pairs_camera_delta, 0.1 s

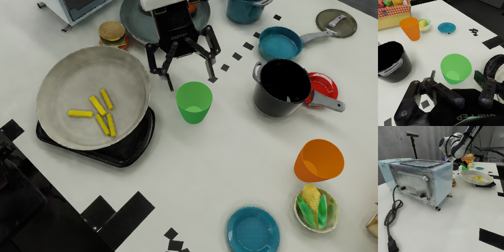R 8 -87 559, 29 93 24, -93 33 -15, 87. Camera 544, 0 -45 -89

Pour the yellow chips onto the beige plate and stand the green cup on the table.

position x=-15 y=-42 z=-37 rotation rx=+0.3 ry=-0.9 rz=+1.6 grip=+1
